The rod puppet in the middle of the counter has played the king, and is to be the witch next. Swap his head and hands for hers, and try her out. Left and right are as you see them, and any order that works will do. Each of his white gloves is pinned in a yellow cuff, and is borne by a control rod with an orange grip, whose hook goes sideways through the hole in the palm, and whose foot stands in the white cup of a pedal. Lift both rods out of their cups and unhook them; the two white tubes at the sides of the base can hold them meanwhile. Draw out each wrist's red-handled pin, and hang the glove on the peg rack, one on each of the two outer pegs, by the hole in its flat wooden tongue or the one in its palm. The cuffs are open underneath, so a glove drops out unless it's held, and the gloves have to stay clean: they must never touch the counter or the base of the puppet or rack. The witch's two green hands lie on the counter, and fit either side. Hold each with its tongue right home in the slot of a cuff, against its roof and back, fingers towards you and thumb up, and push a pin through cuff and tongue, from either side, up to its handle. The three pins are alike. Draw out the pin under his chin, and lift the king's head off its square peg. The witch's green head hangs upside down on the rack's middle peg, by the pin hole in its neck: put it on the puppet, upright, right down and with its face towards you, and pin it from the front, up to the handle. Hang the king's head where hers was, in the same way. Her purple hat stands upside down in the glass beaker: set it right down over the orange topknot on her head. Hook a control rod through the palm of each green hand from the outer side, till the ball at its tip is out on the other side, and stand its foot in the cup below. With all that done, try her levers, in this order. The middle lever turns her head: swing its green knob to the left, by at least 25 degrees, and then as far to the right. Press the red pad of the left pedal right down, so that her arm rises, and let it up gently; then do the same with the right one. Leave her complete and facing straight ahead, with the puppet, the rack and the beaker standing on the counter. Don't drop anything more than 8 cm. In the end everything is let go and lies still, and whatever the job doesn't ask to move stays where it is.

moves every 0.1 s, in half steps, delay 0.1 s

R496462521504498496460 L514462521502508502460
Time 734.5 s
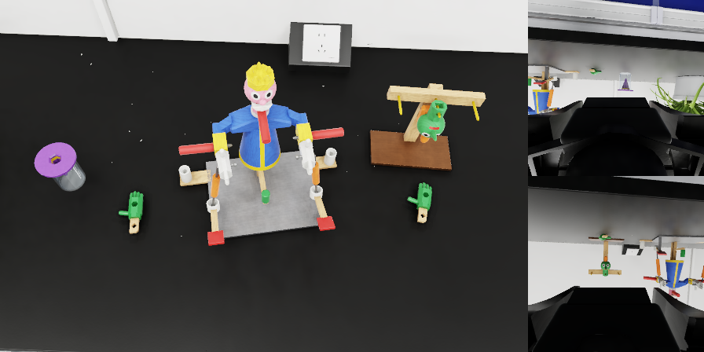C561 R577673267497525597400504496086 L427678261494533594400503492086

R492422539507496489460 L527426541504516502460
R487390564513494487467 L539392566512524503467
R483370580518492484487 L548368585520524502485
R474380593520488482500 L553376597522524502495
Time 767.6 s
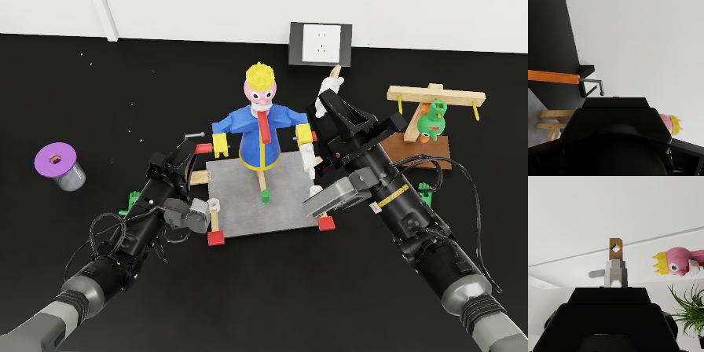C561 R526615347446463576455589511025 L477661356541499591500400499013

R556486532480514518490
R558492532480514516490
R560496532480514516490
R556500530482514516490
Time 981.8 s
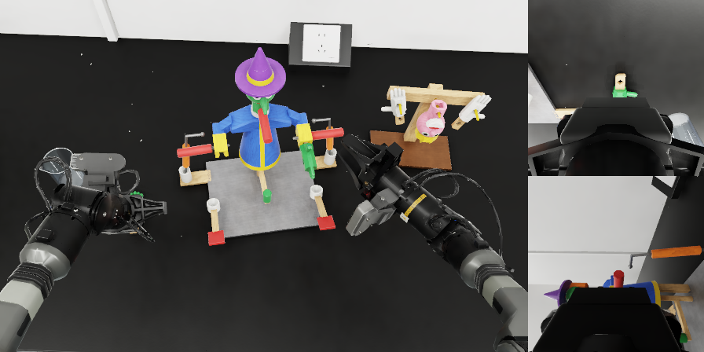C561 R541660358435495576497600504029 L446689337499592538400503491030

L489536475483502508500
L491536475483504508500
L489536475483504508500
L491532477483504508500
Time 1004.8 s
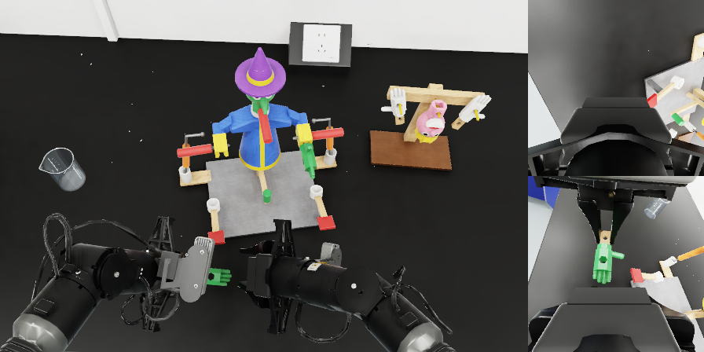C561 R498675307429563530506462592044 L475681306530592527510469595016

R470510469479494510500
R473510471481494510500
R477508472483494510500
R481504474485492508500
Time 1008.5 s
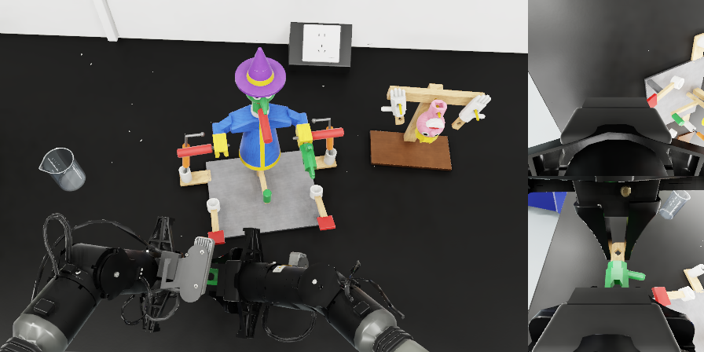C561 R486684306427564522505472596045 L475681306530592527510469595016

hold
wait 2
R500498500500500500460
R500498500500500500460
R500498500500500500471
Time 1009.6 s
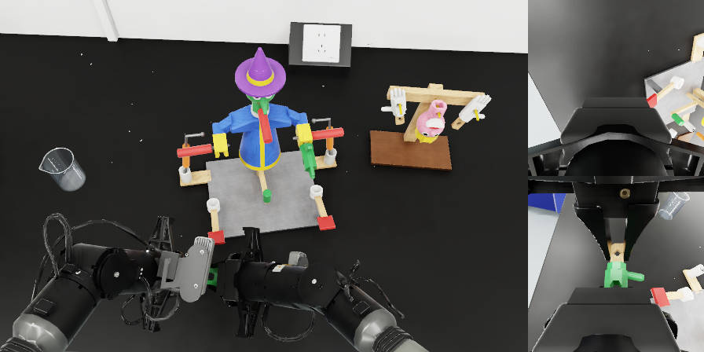C561 R486683306427564523505472596025 L475681306530592527510469595016

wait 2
R500498500500500500521
R500500500500500500521
R500500500500500500516
hold
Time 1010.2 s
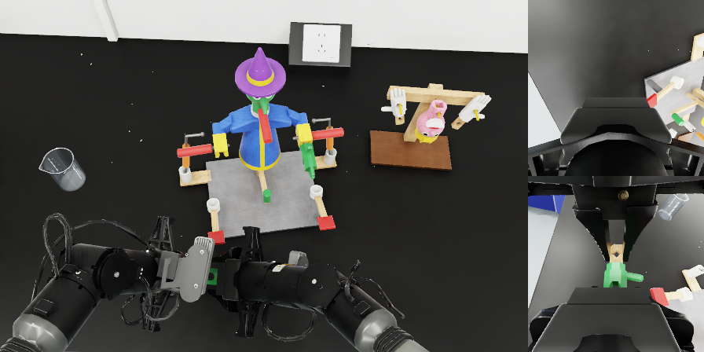C561 R486683306427564523506472596044 L475681306530592527510469595016

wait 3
R517490494
R533476488
R547468485 L480494518513496507490
R552470482 L460486537528490513490
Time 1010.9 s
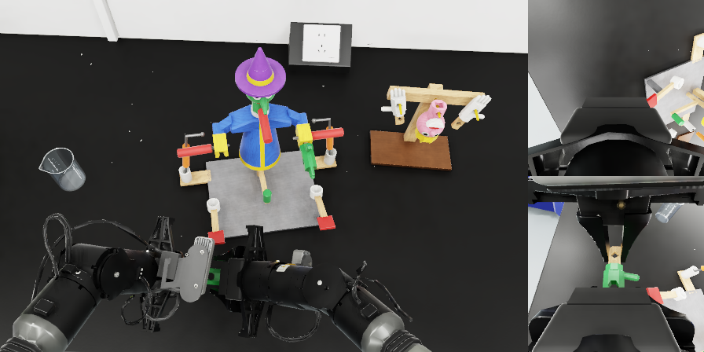C561 R488679306426563524506470595044 L475681307529592527510469595016

R565474491507500489500 L453476549538488514490
R577478502518500482500 L456468553544486513490
R561492505516500484500 L470472541533490506490
R558498516522500481500 L478468539537492504490
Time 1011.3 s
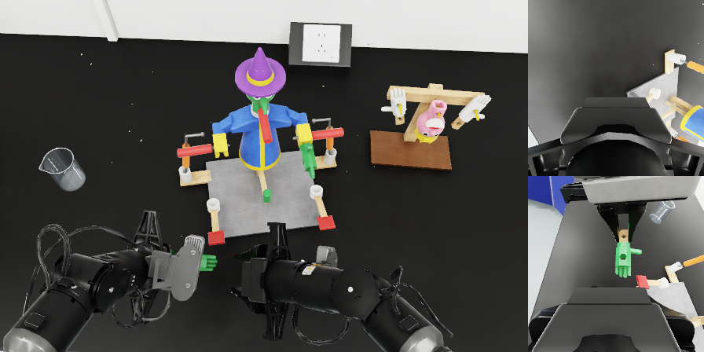C561 R498672304429564528503463593044 L468678312521587544509454588016

R559500524528498477500 L482460540543494503490
R564498533537498472500 L490450539550498500490
R565494541541500469500 L500442536554502498490
R563492545543500469500 L513436529555506492490
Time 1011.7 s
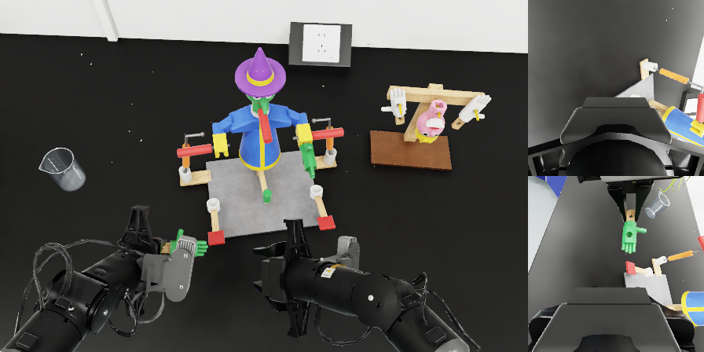C561 R507668307435567537494447585044 L465674317517576563509435576016

R562488548543500471500 L524432521555510488490
R562486548545500471500 L535424510552516482490
R560482548545500469500 L546420501550522480490
R558478548545500469500 L555412492548528477490
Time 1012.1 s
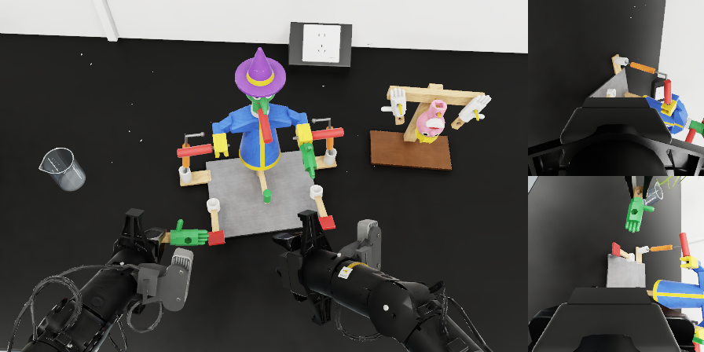C561 R515664312443566549482432571044 L467666318525557578509418557016

R556474548547500469500 L559408485546530475490
R553472546547500469500 L562404479541532473490
R549468545547500469500 L563404473537534474490
R539476540538502476500 L550424478528528479490
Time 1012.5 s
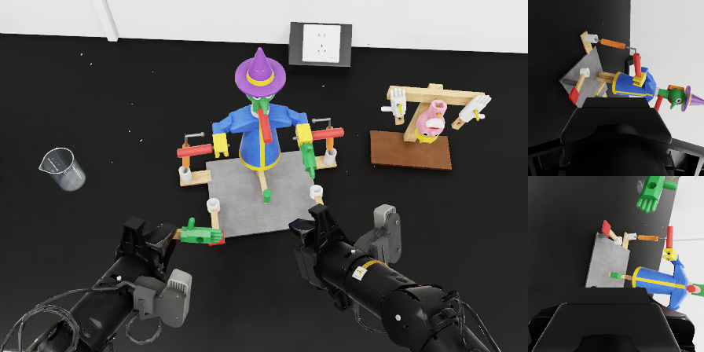C561 R520660315449563559471423556044 L474656315539540583507409540016

R536474538536502478500 L546426475526528479490
R536470538538500478500 L543422469524528479490
R534472536536500480500 L539428472522526481490
R532466535538500478500 L541424467520528482490
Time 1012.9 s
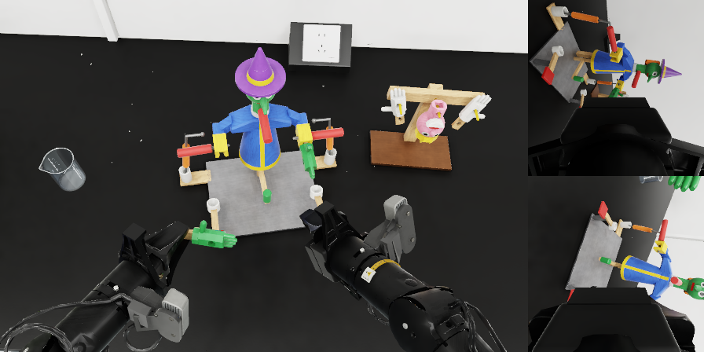C561 R525656318454559567460419544044 L480645311553526581505404527016

R532462535540500478500 L540420461520530482490
R530464533538500480500 L536424464518528482490
R528460533540500480500 L536420458520530482490
R526458531542500477500 L533416454520530482490
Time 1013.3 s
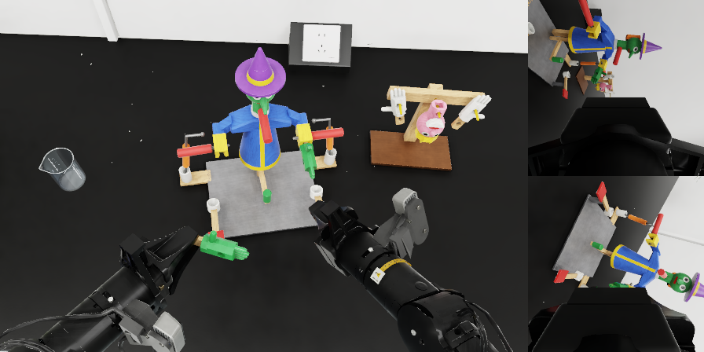C561 R528651320458553573451418531044 L485636305565515575503401517016

R523458530540500478500 L529420457516528484490
R523454530542498477500 L529422451515530486490
R521452528542498477500 L528424445515532488490
R519454526540498480500 L524432447511530489490
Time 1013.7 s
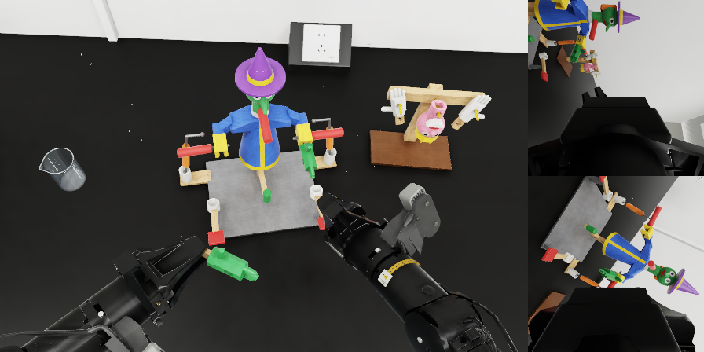C561 R531646321461547579442421518044 L489625297576505565501400506016

R517450522542496477500 L522440441509532491490
R514446521544496477500 L521448435505532493490
R512450519542496479500 L518458442503528494490
R512444517544496477500 L514468446500526496490
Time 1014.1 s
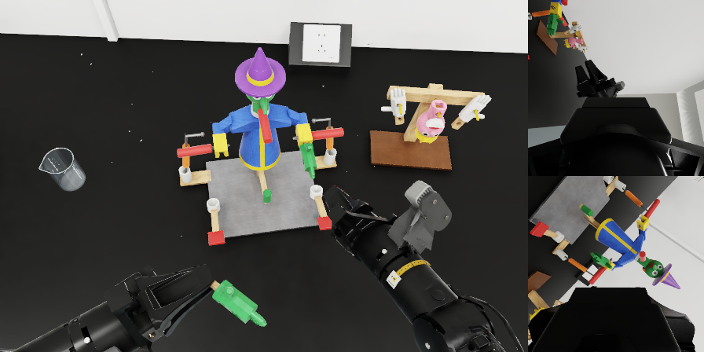C561 R533641322462539584433426504044 L493617285587500549502400496016

R512444515546496477500 L511478455496524496490
R508450515542496479500 L507484469491518495490
R506448513542496479500 L504488483489510493490
R505448510540494480500 L502490496489506493490
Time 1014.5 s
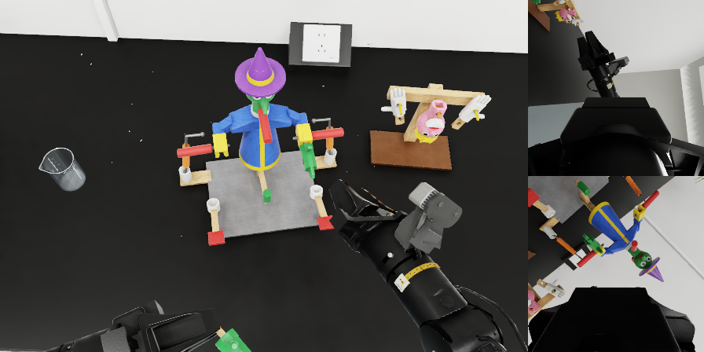C561 R535635322463530588426434491044 L496615274594503535506400493016

R503450508540494480500 L501490506489502491490
R501460510533496486500 L500490514489500489490
R497464508529496489500 L498488522489496489490
R497466508527496491500 L499488526487494489490
